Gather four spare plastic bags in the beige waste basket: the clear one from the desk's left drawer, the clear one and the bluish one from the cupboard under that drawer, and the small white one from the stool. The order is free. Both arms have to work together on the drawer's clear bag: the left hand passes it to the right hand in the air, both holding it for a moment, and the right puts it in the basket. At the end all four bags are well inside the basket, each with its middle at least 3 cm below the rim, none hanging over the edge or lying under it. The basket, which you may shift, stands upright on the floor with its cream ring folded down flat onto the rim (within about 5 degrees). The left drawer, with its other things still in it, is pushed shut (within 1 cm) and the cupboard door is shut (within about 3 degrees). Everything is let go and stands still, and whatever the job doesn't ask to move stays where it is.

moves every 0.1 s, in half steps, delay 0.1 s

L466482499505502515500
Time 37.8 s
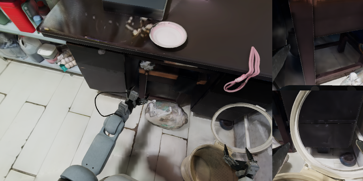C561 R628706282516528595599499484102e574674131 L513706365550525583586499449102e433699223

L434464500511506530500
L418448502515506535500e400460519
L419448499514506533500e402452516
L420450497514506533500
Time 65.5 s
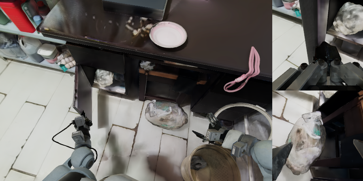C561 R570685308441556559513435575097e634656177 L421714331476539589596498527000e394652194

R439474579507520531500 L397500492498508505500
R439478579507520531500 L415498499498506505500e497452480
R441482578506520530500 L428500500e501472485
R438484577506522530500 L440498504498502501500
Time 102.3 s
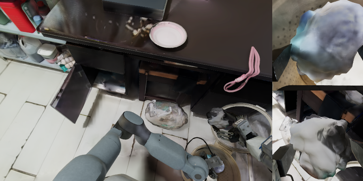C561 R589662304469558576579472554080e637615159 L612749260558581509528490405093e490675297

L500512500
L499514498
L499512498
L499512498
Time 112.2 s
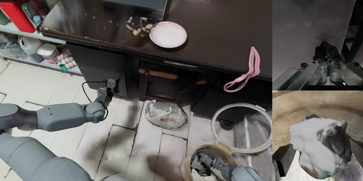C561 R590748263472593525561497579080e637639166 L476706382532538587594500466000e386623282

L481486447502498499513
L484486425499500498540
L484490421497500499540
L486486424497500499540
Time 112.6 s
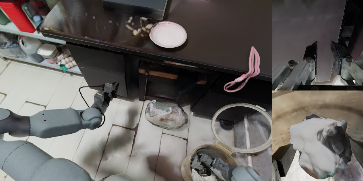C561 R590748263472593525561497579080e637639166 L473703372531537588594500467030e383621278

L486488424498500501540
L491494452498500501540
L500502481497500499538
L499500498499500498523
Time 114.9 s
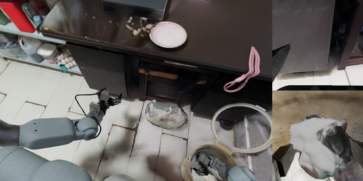C561 R590755263472592526561497579080e636644167 L470701361531537588594500467101e380617271

hold
hold
R500502500500500500515
R500502500500500500515
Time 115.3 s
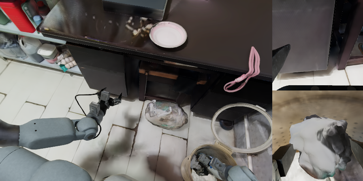C561 R590755263472592526561497579081e636644168 L470701361531537588594500467101e380617271

R500502500500500500512
hold
hold
hold
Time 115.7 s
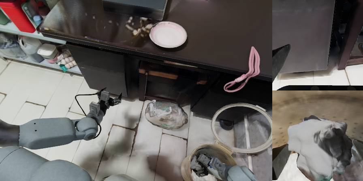C561 R590755263472592526561497579093e636643167 L470701361531537588594500467101e380617271

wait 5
R500466500
R500432500
R499414504
R498412505
R498414505
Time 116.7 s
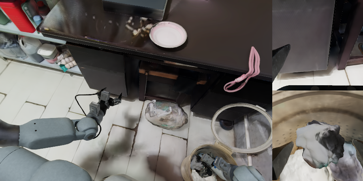C561 R590743263472593525561497579093e637636166 L470701361531537588594500467101e380617271

R498414505
R500412506
R505410507
R517410517503498497500
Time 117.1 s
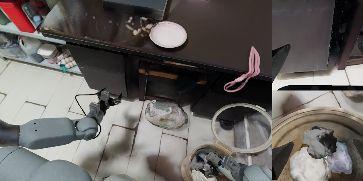C561 R590726263471593525561498579093e638626164 L470701361531537588594500467101e380617271

R528412526503498497500
R548418540504498494500
R565424551506498492500
R577430560505498490495
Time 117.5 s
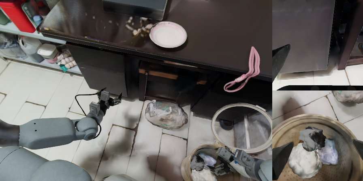C561 R598708269474593525559495581093e639623164 L470701361531537588594500467101e380617271

R577432562504498492495
R576432564506500492494
R578432564506500492500
R577432562506498492500
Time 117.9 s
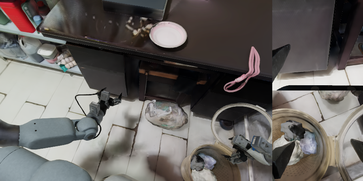C561 R612698278479594525557491582088e640631170 L470701361531537588594500467101e380617271

R577432562506498492500
R575432560504498494495
R575432560504498494495e518458557
R580432558503500490494
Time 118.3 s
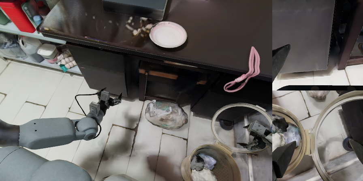C561 R626685290483595527554486583084e642634182 L470701361531537588594500467101e380617271

R582432556503500490500
R580432557504498492500
R581434554501498491500
R583440555502498489500
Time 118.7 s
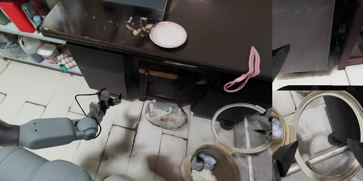C561 R644671303489595528550481584080e645621194 L470701361531537588594500467101e380617271

R588444556504498488500
R578502540504498488495
R566556525504498486495
R534554505499498492500e500498500
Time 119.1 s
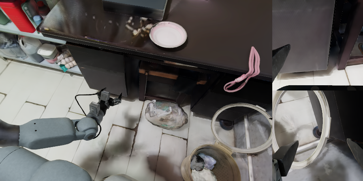C561 R658668312496595532546474585077e645614201 L470701361531537588594500467101e380617271

R506520498e499490498
R501494502
R499496503
hold
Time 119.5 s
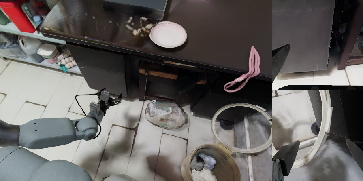C561 R661673312498595531545473585075e645614202 L470701361531537588594500467101e380617271

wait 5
R500520506
R500540513
R498554513498500501493
R498556513498502501493
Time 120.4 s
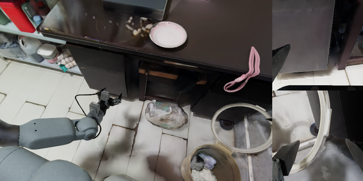C561 R660677314498595532545472585074e645615202 L470701361531537588594500467101e380617271

R499554515498502501492
R500556513498500501495e498502518
R500534506498500501472e499496509
R505512496497502499474
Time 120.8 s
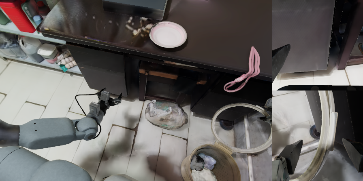C561 R660688317498595531545474585058e645616205 L470701361531537588594500467101e380617271

R503496501500502500482
R500500500500500500495
hold
hold
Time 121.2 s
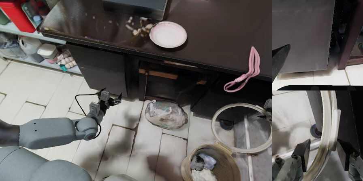C561 R660688317498595531546473585040e645616204 L470701361531537588594500467101e380617271

hold
R484478478511498502500
R466454459523496505500
R455448446525496506500
R446450445525494506500
R445456441525494504500
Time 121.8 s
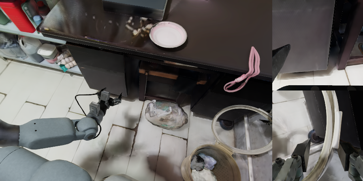C561 R654679309495589545545462581040e644617187 L470701361531537588594500467101e380617271

R446462439524494502500
R443470435522494503500
R442476434520496503500
R444482431520496501500
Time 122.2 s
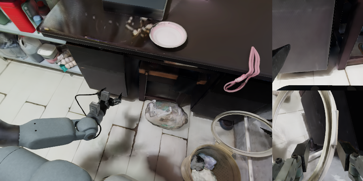C561 R643670295491578561544448573040e636618160 L470701361531537588594500467101e380617271

R443488429520496501500
R442496427520498501500
R442502427517498500500e419476397
R441508425517498500500e411466406
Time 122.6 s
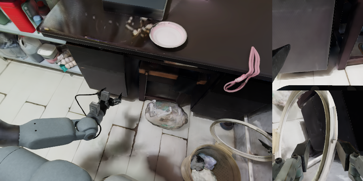C561 R633668281490568573544437565040e622617139 L470701361531537588594500467101e380617271

R445514424515498499500
R446522426513498500500
R447526428515500499500
R451532428513502500500
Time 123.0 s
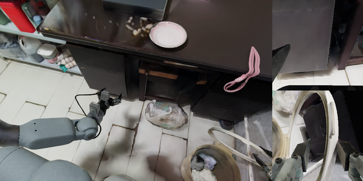C561 R625670268490560580542430558040e605613124 L470701361531537588594500467101e380617271

R449536429513502500500e398464453
R453540434513502500500e405464466
R454550431509502501500
R460554436509502501500
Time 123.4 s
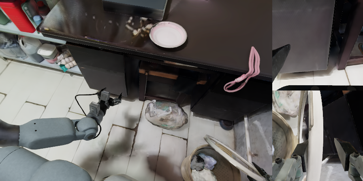C561 R616677254492552585540423550040e584609114 L470701361531537588594500467101e380617271

R463554439511504502500
R467558444511506500500
R472564446509506501500e442512491
R476566451509506501500e460512495
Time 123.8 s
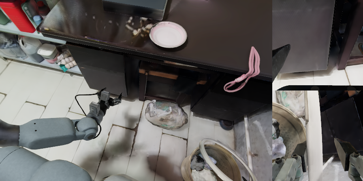C561 R608689241495544590540419542040e566612110 L470701361531537588594500467101e380617271

R480574450506506500500
R484576455506508500500
R488576462506508500500e489526500
R492580467506508498500e517518500
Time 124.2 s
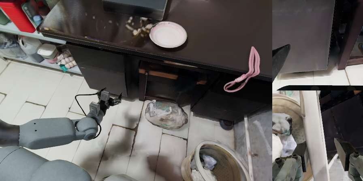C561 R605702233498540591540416538040e559617109 L470701361531537588594500467101e380617271

R489588464504508499500
R494566472
R500544483e544500504
R500532489e565484502
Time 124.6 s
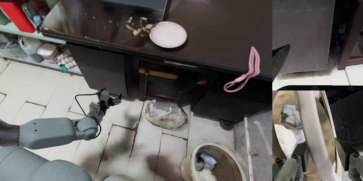C561 R604716227503537593540415533040e560623109 L470701361531537588594500467101e380617271

R492540484
R496532476
R499520473e533484503
R501510466e542466504
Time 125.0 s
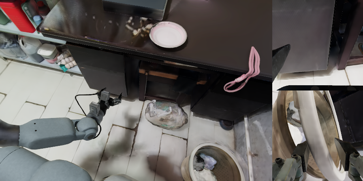C561 R604721224504537593540414532040e568621110 L470701361531537588594500467101e380617271

R493510458
R495508455
R498504458e527466505
R499494456497500499508e539452509
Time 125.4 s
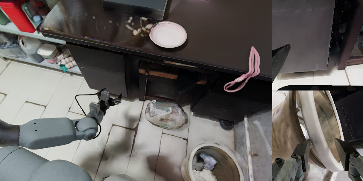C561 R603722216504537593540414532040e572615110 L470701361531537588594500467101e380617271

R494486453496498501508
R494460460496500501532
R500438470497500499528e519414519
R498426477500500500540e531402527
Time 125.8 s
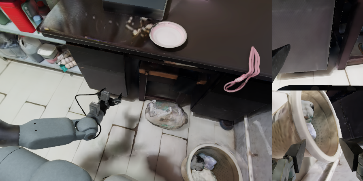C561 R603716209503538592540415534062e575605112 L470701361531537588594500467101e380617271

R494430479498498501532
R495460487498498501521
R499486496500500500508e512480509
Re515494505
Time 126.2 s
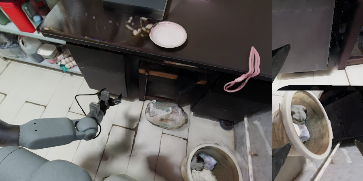C561 R603705206503538592540415534100e578591116 L470701361531537588594500467101e380617271

hold
hold
hold
hold
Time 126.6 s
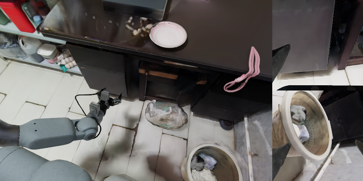C561 R603705206503538592540415534100e579590116 L470701361531537588594500467101e380617271

hold
hold
hold
hold
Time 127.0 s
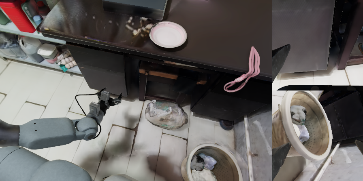C561 R603705206503538592540415534100e579590116 L470701361531537588594500467101e380617271

hold
hold
hold
hold
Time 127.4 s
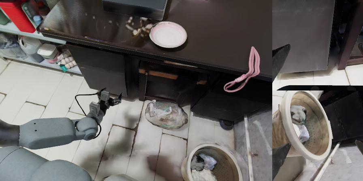C561 R603705206503538592540415534100e579590116 L470701361531537588594500467101e380617271

hold
hold
